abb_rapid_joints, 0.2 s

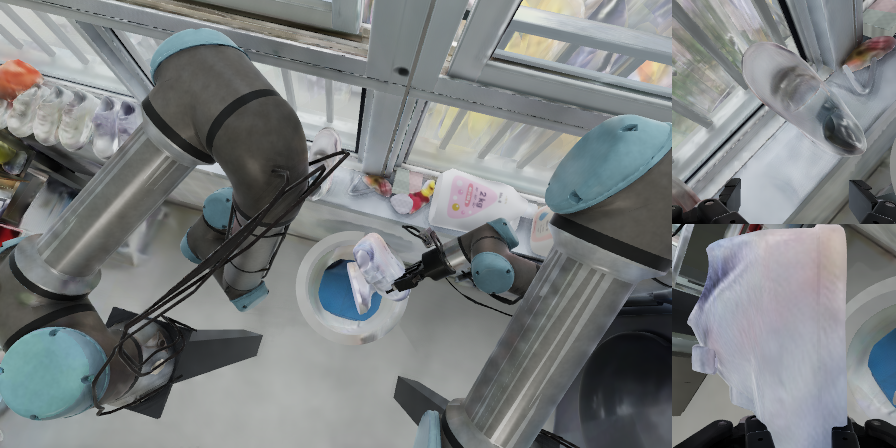R joints 82 -30 123 -139 -56 105, 302 -106 117, -49 63 -60, 56 -29 -77, 41. L joints 54 -21 136 -237 -75 196, 490 248 157, 57 -9 -81, -62 -69 -36, 87. Camera 155 3 1097, 26 7 -96, 27 -96 0
T_ROB_R: MoveAbsJ [81.7,-30.5,123.3,-138.8,-55.9,104.6], vmax, fine, tool0;
T_ROB_R: g_MoveTo 41.4;
T_ROB_L: MoveAbsJ [54.3,-21.5,135.9,-237.0,-74.9,196.4], vmax, fine, tool0;
T_ROB_L: g_MoveTo 87.4;

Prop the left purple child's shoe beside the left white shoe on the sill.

T_ROB_R: g_MoveTo 1.3;
T_ROB_L: MoveAbsJ [35.5,-23.8,139.2,-235.6,-68.0,215.2], vmax, fine, tool0;
T_ROB_L: g_MoveTo 87.2;
